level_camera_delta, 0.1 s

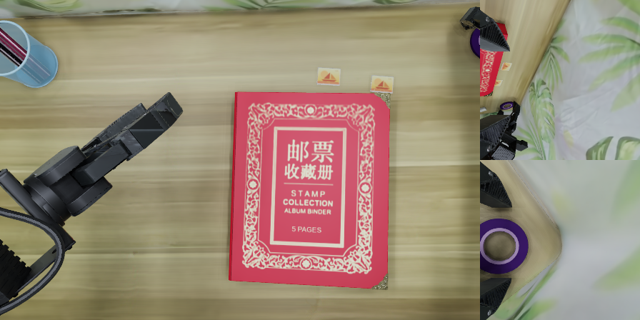R 427 711 257, 24 91 33, 81 0 -59, 88. L -115 458 90, 60 45 67, 61 -79 -2, 80. Camera 720, -4 100 6, 100 4 0

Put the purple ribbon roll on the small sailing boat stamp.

R500502500500500500499 L500500500500500500499
